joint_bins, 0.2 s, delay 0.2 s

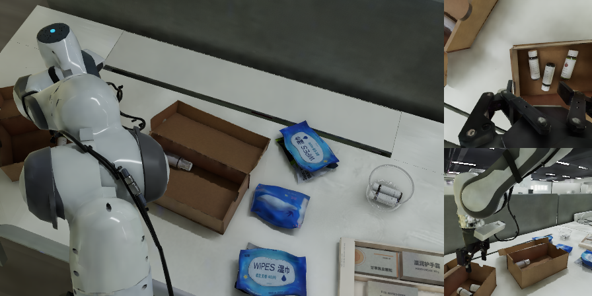R joints 24 47 17 -85 -16 131 14, 571 431 116, 1 -1 -100, -51 86 -1, 74. Camera -11 -160 1253, 47 17 -86, 34 -94 0

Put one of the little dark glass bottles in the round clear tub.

130 132 128 134 128 125 126 229
